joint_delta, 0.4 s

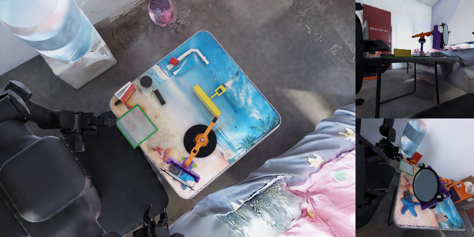R joints -36 -85 136 -115 -75 -46 14, 127 -247 149, 50 71 -49, 37 -69 -62, 59. L joints 10 36 -70 -62 -56 12 68, 197 152 2, 79 -62 0, 1 0 -100, 27. Camera 313 -153 1497, 7 9 -99, 78 -62 0

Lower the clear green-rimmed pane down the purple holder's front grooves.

R500500500500500500500501 L500500500500501496500473
